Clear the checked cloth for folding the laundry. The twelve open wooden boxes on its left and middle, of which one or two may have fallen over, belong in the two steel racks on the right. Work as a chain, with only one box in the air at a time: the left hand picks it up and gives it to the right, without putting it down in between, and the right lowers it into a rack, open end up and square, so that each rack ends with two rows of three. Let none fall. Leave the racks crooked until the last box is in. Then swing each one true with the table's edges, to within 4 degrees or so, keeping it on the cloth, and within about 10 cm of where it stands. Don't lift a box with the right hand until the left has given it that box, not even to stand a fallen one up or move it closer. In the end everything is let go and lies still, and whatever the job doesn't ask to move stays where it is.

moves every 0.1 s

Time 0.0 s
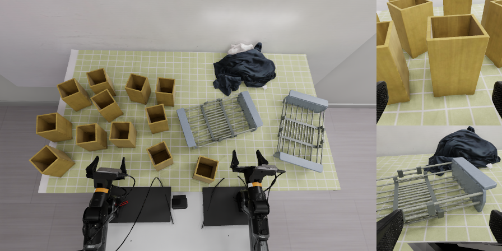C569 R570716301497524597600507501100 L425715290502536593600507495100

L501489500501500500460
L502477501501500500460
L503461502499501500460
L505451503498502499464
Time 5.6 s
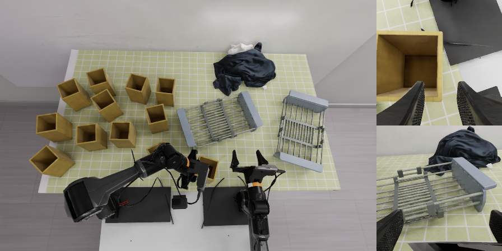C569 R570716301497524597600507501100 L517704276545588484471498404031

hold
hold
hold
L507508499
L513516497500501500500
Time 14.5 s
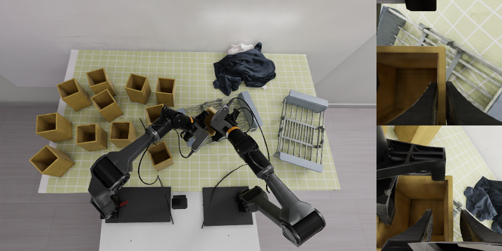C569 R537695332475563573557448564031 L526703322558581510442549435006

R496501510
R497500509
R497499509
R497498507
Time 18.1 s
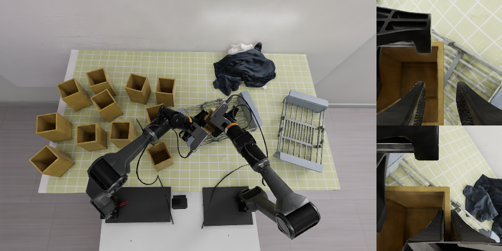C569 R539700337477563574559448562006 L524699321559580511443550435029

R529492510498510503495 L477480494498497501500
R531489510498511503495 L477487491496494501500
R535487510497513504495 L476494488495491501500
R540487510497514505495 L474497487494489501500
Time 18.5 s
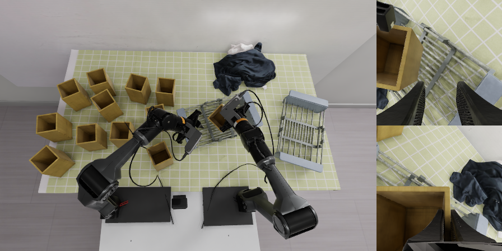C569 R548697340484564575567451556006 L518694319558581511446548431029

R542488509496514505495 L474496487493488501500
R542489509496514505495 L476496489494488500500
R542489508495515506495 L476496490494488500500
R542489507496515506495 L477498490494488500500
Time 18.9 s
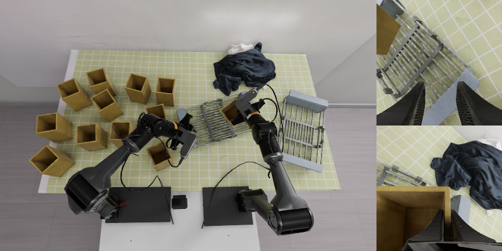C569 R564693344495567574579457545006 L510693313556582512457541420029

R543489506496514507495 L478499490494487500500
R543489506496514507495 L479500490494487500500
R528492504497509505495 L485499495497491500500
R527493503497509505495 L485499495497491500500
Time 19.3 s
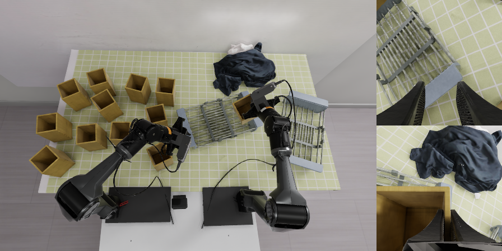C569 R576690347502570572586463534006 L505693309554583513467536413029

R532493503497510506495 L483500493496490500500
R540492504497512507495 L480501491495488499500
R528494503498509505495 L485500494497491500500
R528494502498509505495 L485500495497491500500
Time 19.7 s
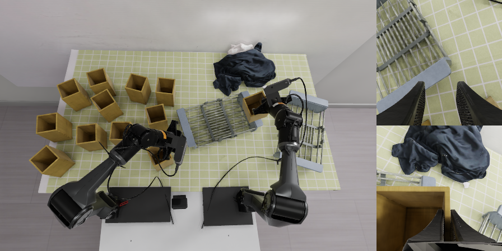C569 R587688349507572569591467525006 L500693306553583514477531408029

R533495502498510506495 L483501493496490500500
R541494503498512508495 L480502491495488499500
R528495502499508506495 L485501494496491500500
R528496501499508506495 L486501495496491500500
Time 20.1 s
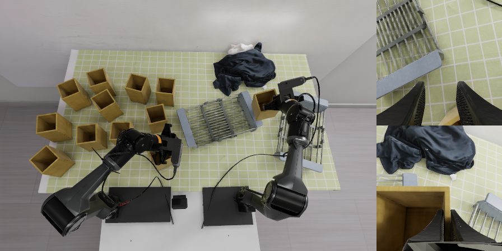C569 R598687350511574567595473515006 L495693302552584515487526404029

R532497501498509506495 L484502493496490500500
R540497502498511507495 L480503490495488500500
R528497501499507506495 L485503493496492500500
R528499500499507506495 L485503493496491500500
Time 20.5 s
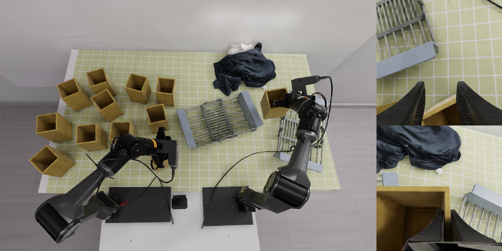C569 R610686351514576564597477506006 L491694299551584516497521402029

R531499500499508507495 L483503492496490500500
R538499500499510507495 L481504489494488500500
R527499500500507506495 L485503493496492500500
R527500499500507506495 L485504492496492500500
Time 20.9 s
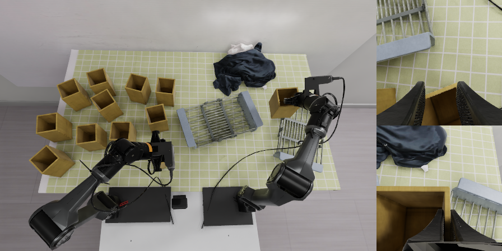C569 R621687352517577561598481497006 L487695296550585517508515402029

R530501500500508507495 L483505490495491501500
R538501500500510508495 L480506488494489501500
R541502499500511508495 L479506487494488501500
R541503498500511508495 L480507487493488500500
